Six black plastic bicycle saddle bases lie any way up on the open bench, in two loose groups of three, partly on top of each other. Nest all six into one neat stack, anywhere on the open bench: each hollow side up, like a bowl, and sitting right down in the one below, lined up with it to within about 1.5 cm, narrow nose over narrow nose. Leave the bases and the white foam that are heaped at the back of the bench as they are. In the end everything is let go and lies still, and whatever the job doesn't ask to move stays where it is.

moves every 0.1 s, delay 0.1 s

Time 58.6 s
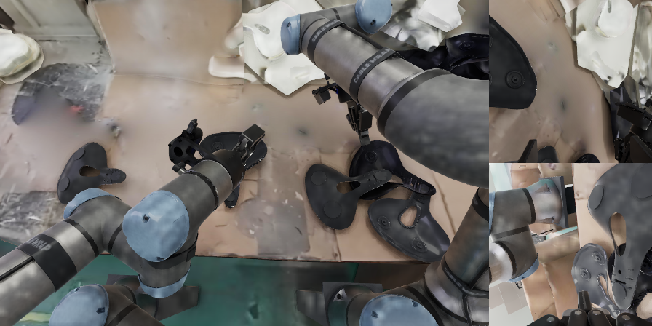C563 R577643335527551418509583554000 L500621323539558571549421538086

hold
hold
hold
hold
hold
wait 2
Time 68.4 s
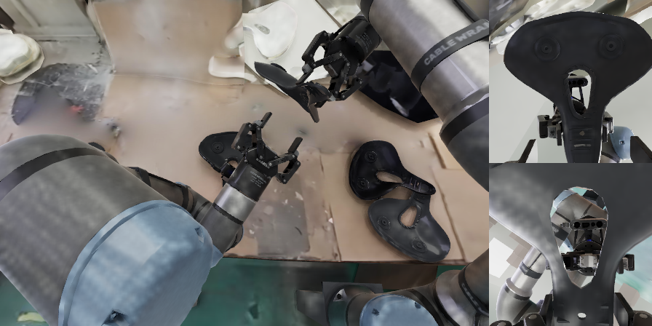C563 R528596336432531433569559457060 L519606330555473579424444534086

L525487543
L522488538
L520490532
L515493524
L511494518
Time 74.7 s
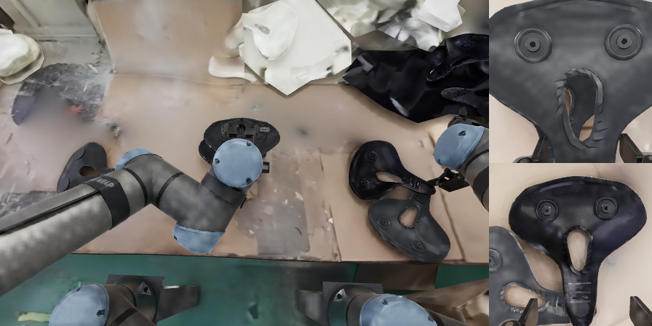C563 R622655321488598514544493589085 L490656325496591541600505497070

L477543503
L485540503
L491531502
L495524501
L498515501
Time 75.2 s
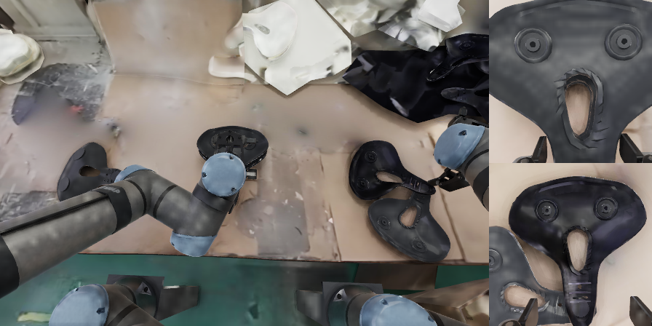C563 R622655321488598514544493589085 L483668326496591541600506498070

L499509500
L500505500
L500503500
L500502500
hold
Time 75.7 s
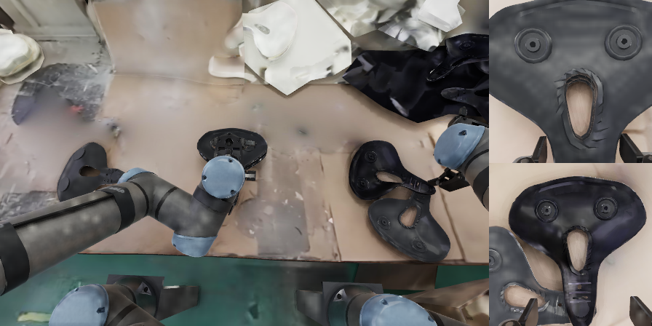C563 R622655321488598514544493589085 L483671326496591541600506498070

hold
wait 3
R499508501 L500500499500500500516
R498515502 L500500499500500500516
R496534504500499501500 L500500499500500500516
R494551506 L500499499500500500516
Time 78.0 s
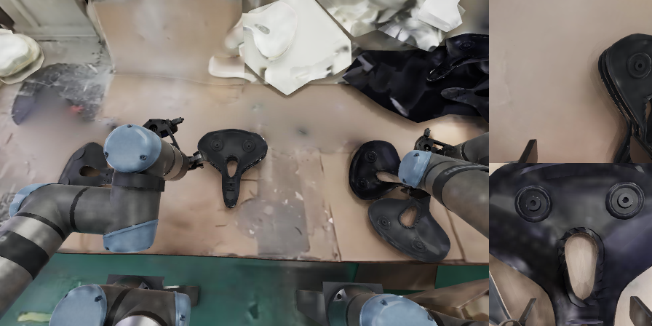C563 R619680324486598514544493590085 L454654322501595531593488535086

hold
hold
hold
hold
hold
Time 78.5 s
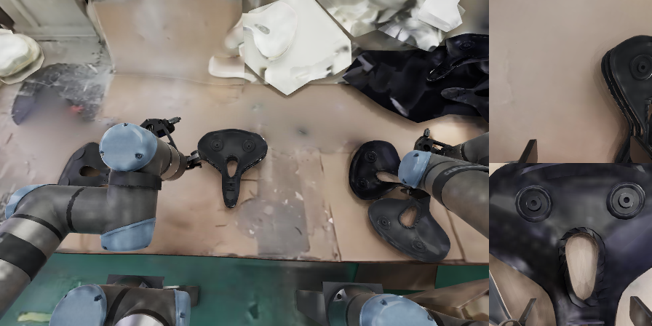C563 R619680324486598514544494590085 L453654322501595530593487536086

hold
R501500500501499500460 L490499501499496499500
R501500500501499500460 L478497501498492497500
R501500500501499500460 L452494502495482493500
R500501500 L429491504493474489500
R500501500500500500460 L408488505490466487500
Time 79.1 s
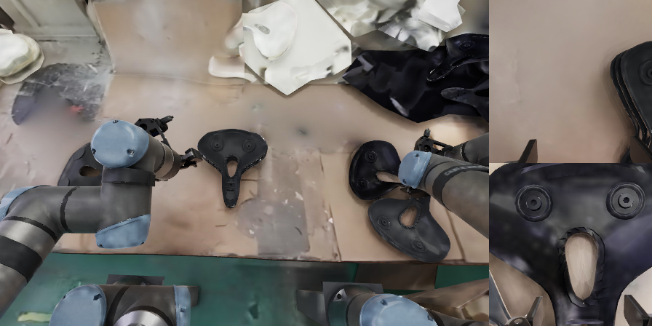C563 R619680324486598514543493590074 L448654322502596528590486542086

R500501500500500500460 L395486505489461485500
R500495500500500500460 L387485505487458485500
R500489500500500500460 L384485504486456485500
R499471500 L382485504486455486500
R498454500 L381485504485455487500
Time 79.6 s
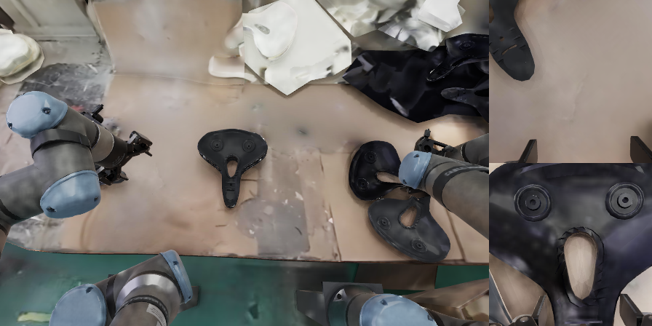C563 R619680324486598514543493590070 L417650324506598518564483575086

R484444501500505500490 L392493504486459489500
R469441500501509501490 L403502504487463491500
R444450499501516501490 L430512503490473494500
R422461498502521502490 L453520502493481496500
R405471497502526503490 L473518501496489498500
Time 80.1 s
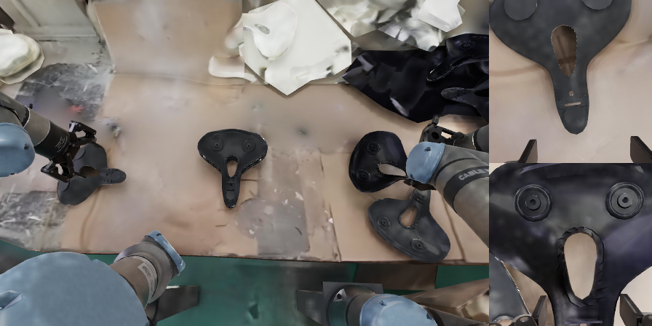C563 R612665324486598516549493587070 L387650326512599507527490596086

R394479496503528503490 L486513501498494499500
R388482496503530504490 L493507501499497499500
R385484496504531504490 L497504500
R384484496504531505490 L498502500
R383485495504531506490
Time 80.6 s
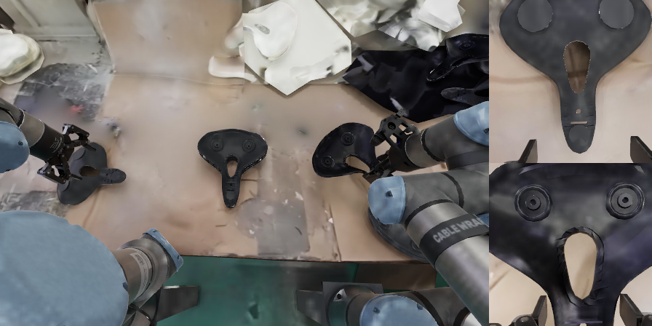C563 R581659324489597522572493569070 L382653327513599505520492598086

R383485495504531506490
R383485495504531507490
R383485495504531507490
R383484495505531507490
R382483495505531508490
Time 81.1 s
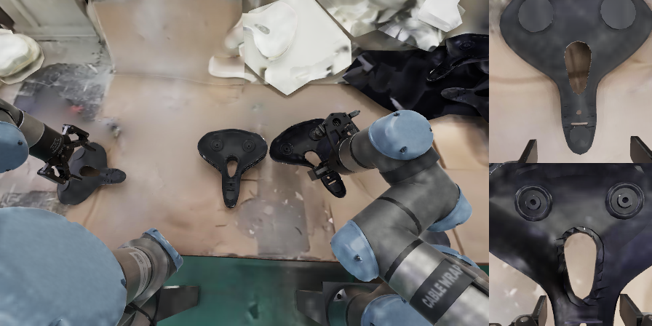C563 R546655323491595528590495543070 L382654326514599505520492598086

R381483495505531508490
R383484495505530509490
R384484495505530509490
R402487496505525508490
R419489496504521506490
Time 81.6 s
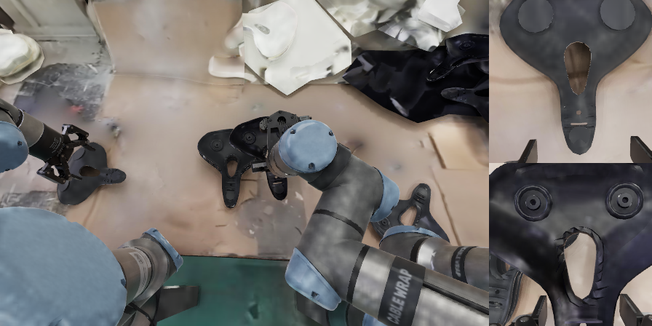C563 R512650323494593535599502512070 L382653327514599505520492598086

R445492497503514504490
R466494498502508503490
R481496499501504502490
R490497500
R495498500
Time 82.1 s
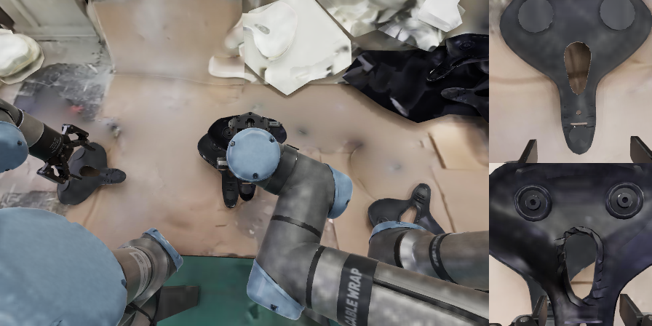C563 R496648322495592539600506498070 L382653327514599505520492598086

R497498501
R498498501
R499498501
hold
hold
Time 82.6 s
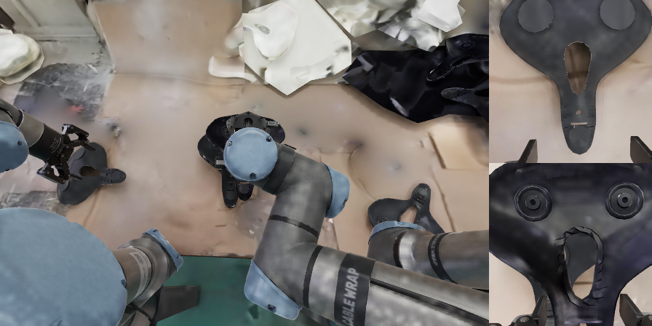C563 R495648322495592539600507498070 L382653327514599505520492598086

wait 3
R496506500
R491511501500501499490
R479523503
R469533505500501498490
R467540506
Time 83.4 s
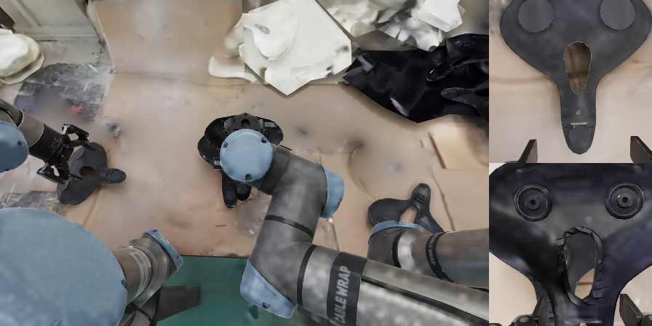C563 R493650323496592539600506497070 L382653327514599505520492598086

R469544506
R478542506
R485538505
R492530503
R497523502
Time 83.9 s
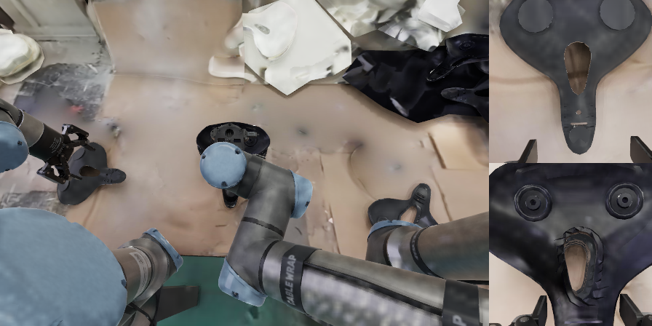C563 R484662325497592539600505497070 L382653327514599505520492598086

R499515501
R500510501
R500506500
R501504500
R501503500
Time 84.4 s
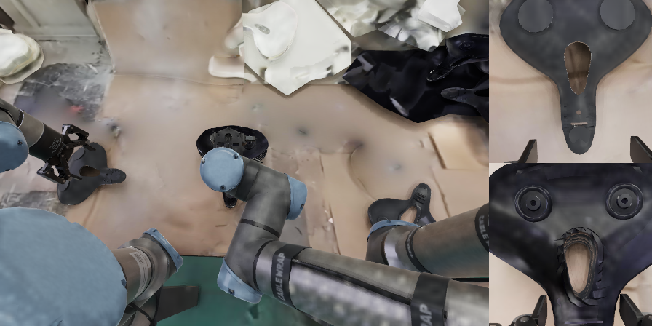C563 R484666325497592539600505497070 L382653327514599505520492598086

R501502500
R501502499
R501502499
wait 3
R501501499500501499515 L501508501500500500494
R501501499500501499515 L502515501500500500494
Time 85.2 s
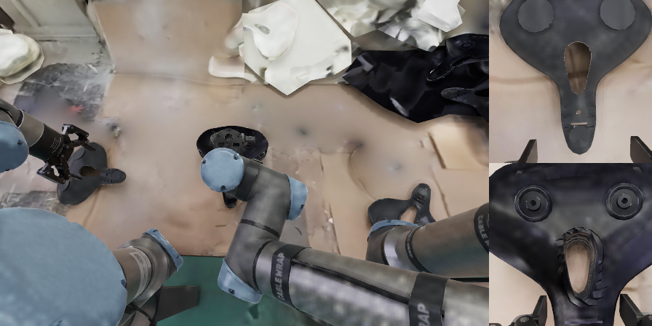C563 R484666325497592539600505497070 L382653327514599505520492598086

R501501499500501499515 L504534502500500500494
R501500499500500499515 L506550503
R501495497500500500515 L507558503
R500488495 L508562503
R500473489 L508554503
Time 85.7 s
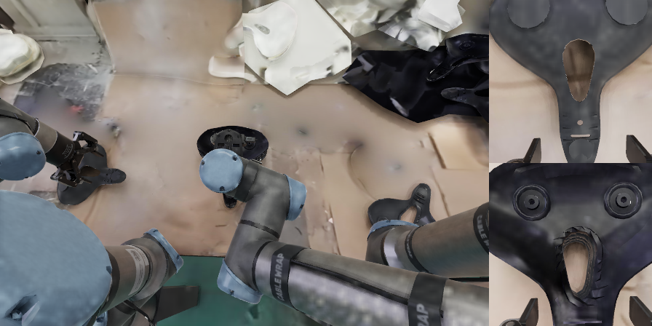C563 R484666325498592539600504496085 L383664327513599505520492598080

R501459483 L507546502
R501442477 L506534502
R502430472 L504524501
R502423468 L503515501
R503418466 L502509500
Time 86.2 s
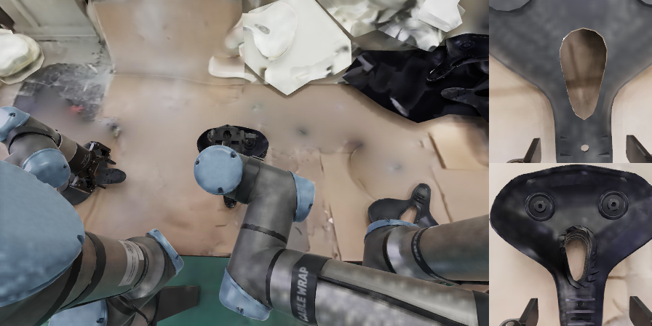C563 R484654320497592539600504496085 L385677328513599505520492598080

R503429471 L501505500
R503440475 L501502500
R502459483
R501474490
R500485495
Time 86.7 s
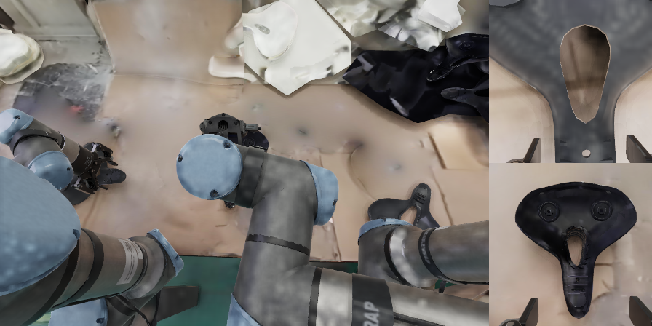C563 R485635312497592539600504497085 L385678328513599505520492598080

R500492497
R500495499
R500497499
R500498500
hold
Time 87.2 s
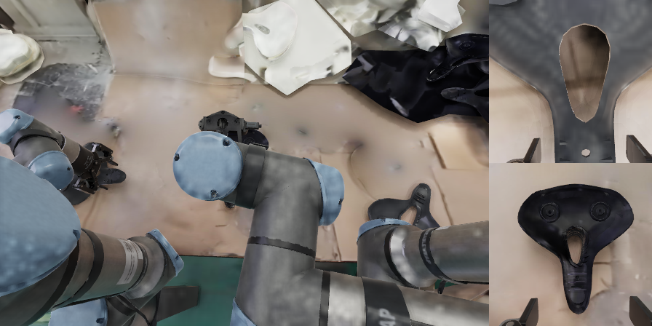C563 R485632311497592539600505496085 L385678328514599505520492598080

hold
hold
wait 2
L500500500500500500460
L500500500500500500460
R500500500 L500501500500500500460
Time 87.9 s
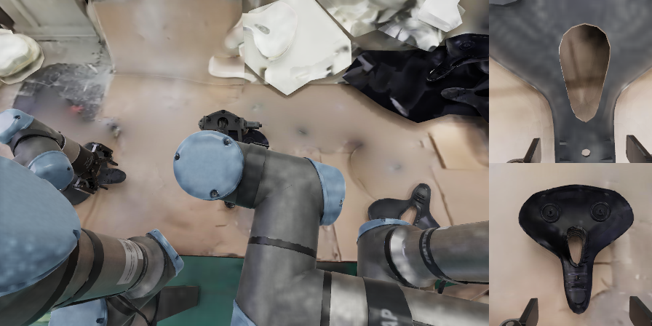C563 R485632311497592539600505496085 L385678328514599505520492598080

hold
L500501500500500500460
L500501500500500500460
L499496500499500497460
L498490500498500494460
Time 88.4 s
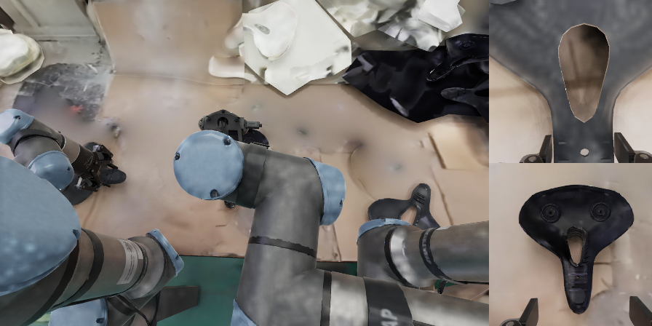C563 R485632311497592539600505497085 L385679328514599505520492598061

L495473501497500485490
L491458502495499476490
L481439504493499464490
L473424506491499454490
L466416508491501447490
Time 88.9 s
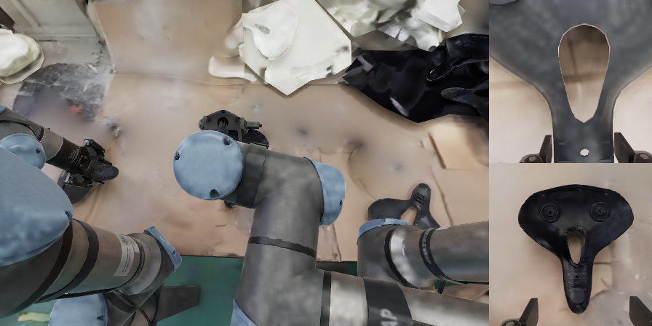C563 R485632311497592539600505497085 L383670328532595501519493598061

L462411510492502443490
L482416511499509446490
L503422511506515450490
R500496503502501506500 L537433512518522455490
R499492507504501512500 L564443512527527459490
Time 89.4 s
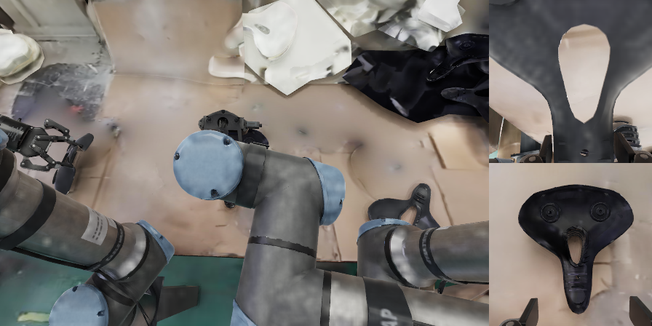C563 R485632311497592539600505496085 L377647331576564491521488597061

R500483516509503526500 L584452512536528461490
R500474524514504539500 L597459512541528462490
R501467531516504550500 L604464511545525462490
R502462534517504557500 L608467511547522461490
R503460535515503560500 L610468510549518460490
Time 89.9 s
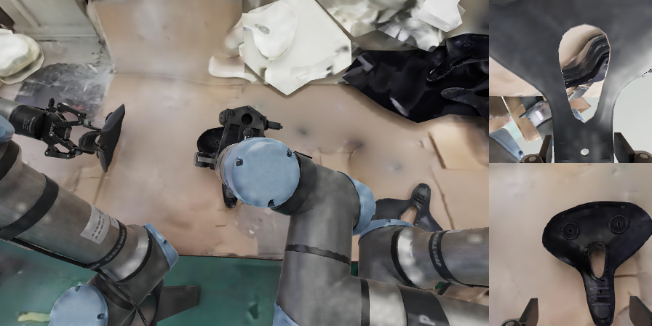C563 R484626316472583548594534496085 L401632334593533483533445576061

R504459534513501560500 L610469510549515459490
R505459533511499559500 L610469510550511459490
R505459533510497559500 L610469510550508458490
R498465535508496553500 L607470510549504458490
R491471536507495547500 L605471510547501459490
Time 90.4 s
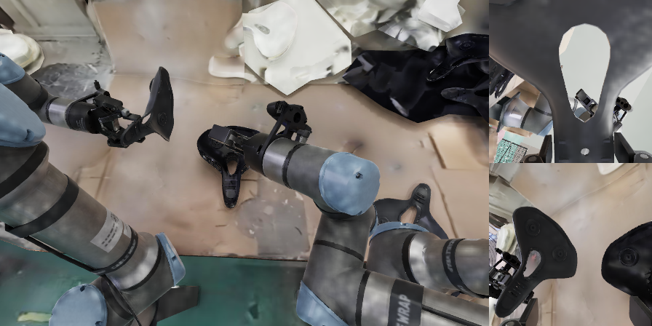C563 R483616325435550557562579501085 L435623337597501476509406533061

R486480534506495536500 L588475508539499465490
R482489530504496525500 L573480507532497471490
R486494521503498515500 L549486505522497480490
R490498513502499508500 L530491503513498488490
R495500507501500504500 L516495502507499493490
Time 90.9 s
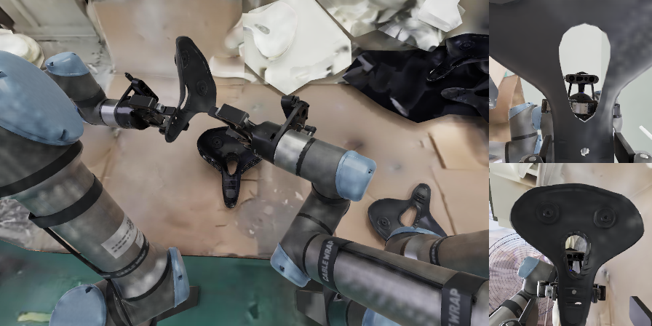C563 R479611334421523556532594507085 L459616339593477472475403495061

R498500504 L508497501503500497490
R499500502 L504498501
hold
hold
hold
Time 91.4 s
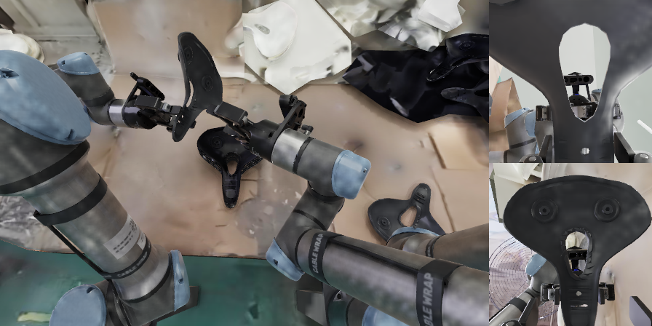C563 R478611336420520557530595508085 L462615339592474472471405491061

hold
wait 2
R496501503
R491502507
R480505516500499500500
R470507523
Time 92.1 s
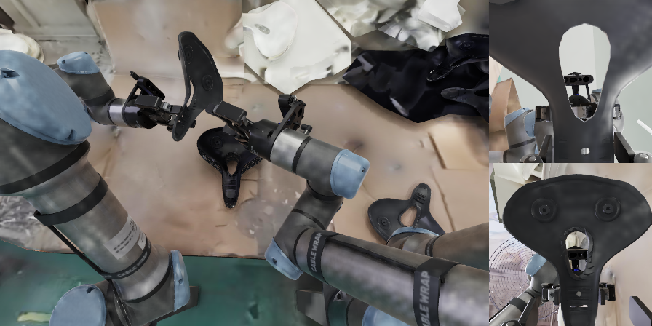C563 R477611337420520557530595508085 L463615340592474471471405491061

R464508527
R461509529
R465508525
R470507521
R477506515
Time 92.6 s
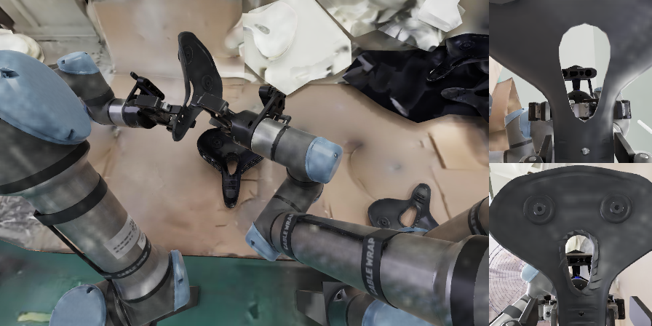C563 R467613344420520556529595508085 L462615340592474472471405491061

R483504511
R489503507
R493502504
R496501502
R498501501
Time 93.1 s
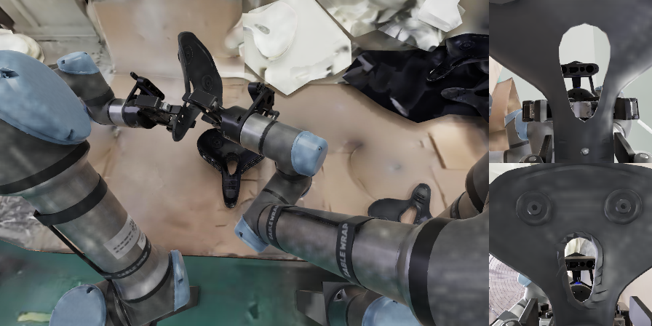C563 R463614348420520556529595508085 L462615340592474471471405491061

hold
hold
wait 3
R500500499500499501460
R500500500500499501460
R500500500500499501460
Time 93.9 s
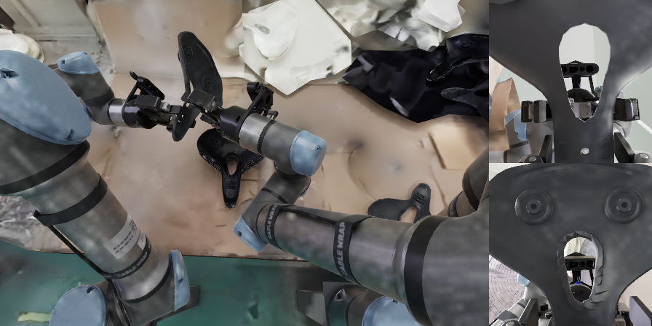C563 R462614348419520556529595508085 L462615340592474472471405491061

hold
R500500500500500500460
R500500500500500500460
R500500500500501500460
R500500500500501500460
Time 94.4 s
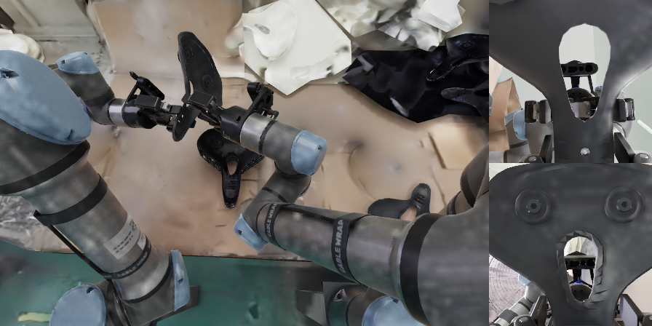C563 R462614348419519555529595509071 L462615340592474472471405491061

L499500500500500500525
L499501500501500500525
R500500500 L499501500501500500525
L499501500501500500525
R504499498 L492503502500500500524
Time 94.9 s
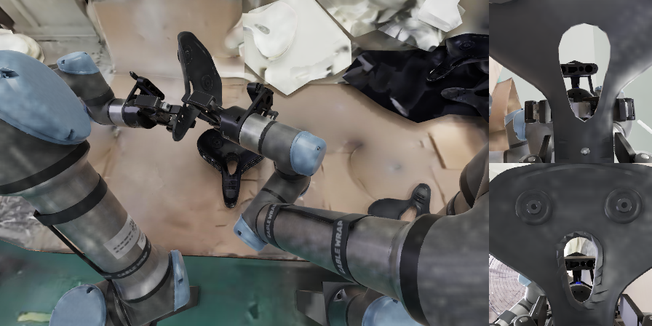C563 R462614348419519556529595508071 L462615339592474471471405491070

R507498495 L485504504500500500508
R514501488499501494490 L467508508500499502500
R520504482499502489490 L452512511500498505500
R521516475498503475490 L440511507502495516500
R520526470497505463490 L433509502503492527500
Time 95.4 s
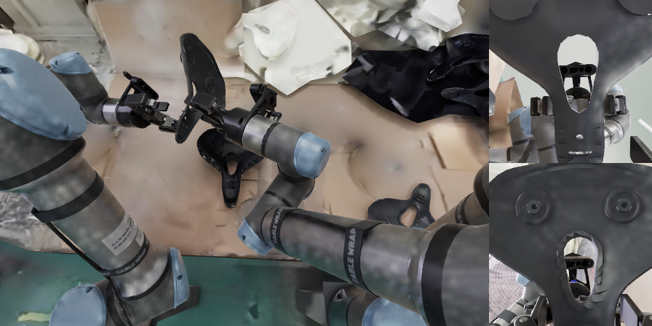C563 R465614346421523556532594507071 L456617341593476472472404490086

R518536466496504452490 L429504494504488542500
R518543464494504444490 L427500487505484552500
R518547462492502439490 L426498482506481560500
R518548461491500437490 L424496480506478564500
R518548461488498436490 L423495479507476566500
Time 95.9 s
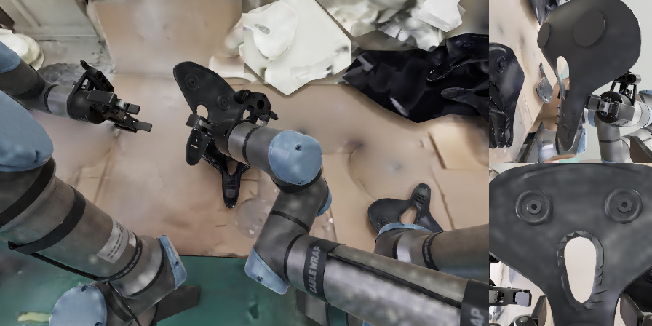C563 R469625336442559556572570500071 L435618339597518482515403484086

R519548460486496435490 L422493479508474566500
R518541464486496444490 L423492479508474565500
R516534469487496452490 L424491479509474564500
R513523478490497466490 L435492482508477554500
R509513486494498479490 L446492485507481544500
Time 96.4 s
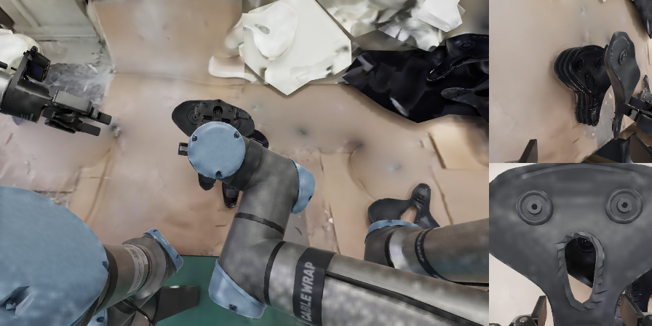C563 R473639326484588545598520496071 L413617333565576507576436488086

R505506493496499488490 L463494490505487530500
R502503496498499494490 L477496493503492518500
R501501498 L488498496502495510500
L494499498501497504500
L497500499
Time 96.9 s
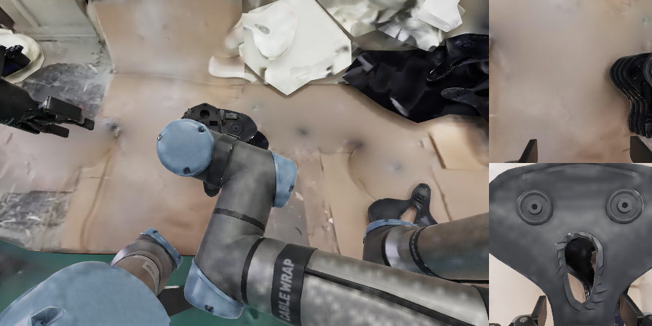C563 R474641324496591541600505497071 L402615330537591519593463496086

hold
hold
hold
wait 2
R505505502
R510511503
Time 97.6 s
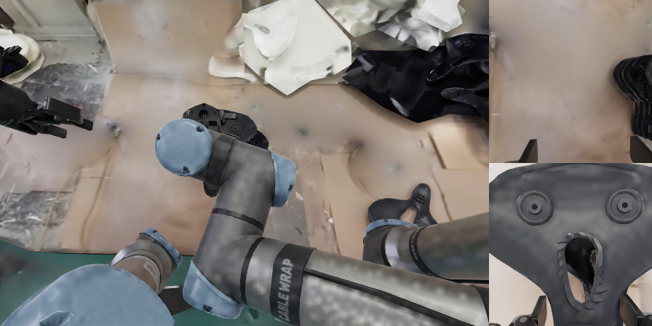C563 R474641323497591541600505497071 L401615330535591519593464498086

R521524505500499501490
R530535506
R531542507
R529547507501499501490
R520543506
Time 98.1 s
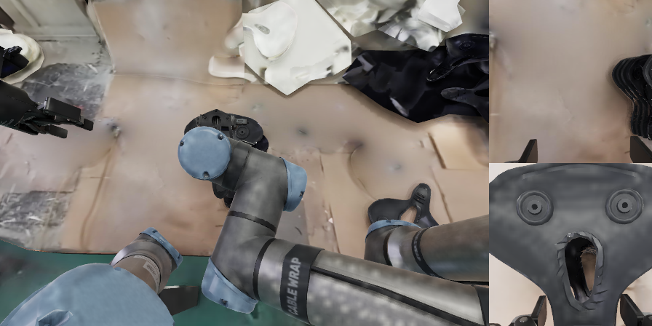C563 R480648325495591541600506498071 L402615330536591519593464498086

R513540504
R507531503
R504523502
R503515502
R502509501
